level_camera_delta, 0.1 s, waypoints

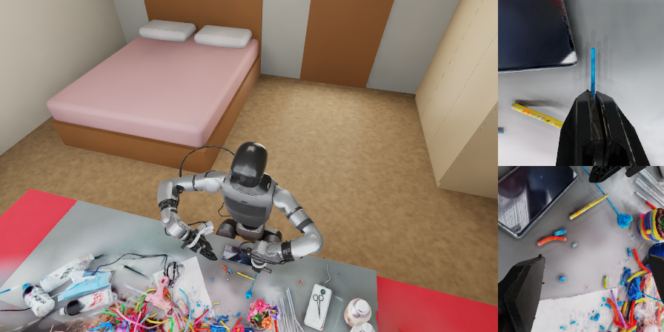R -139 996 514, 69 70 -19, 33 -53 -78, 78. L 35 1107 495, -4 100 2, 92 5 -38, 2. Camera 1141, 0 71 70, 100 0 0

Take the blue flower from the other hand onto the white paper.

R500500500499499500501 L517480519509500520498
